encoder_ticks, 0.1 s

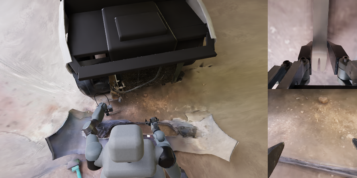R joints -91 67 22 115 20 -27 7, 417 -206 233, 79 13 -60, 18 -98 2, 101. L joints 17 -68 31 -29 13 19 50, 561 292 22, 10 -3 -99, -94 -34 -8, 23. Camera -91 -42 1652, 53 0 -85, -4 -100 -2
1013,2811,2294,3353,2276,1735,2129,101,2246,1269,2402,1713,2197,2269,2616,23

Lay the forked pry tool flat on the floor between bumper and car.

1006,2770,2295,3392,2278,1692,2101,95,2259,1332,2401,1575,2195,2341,2650,0
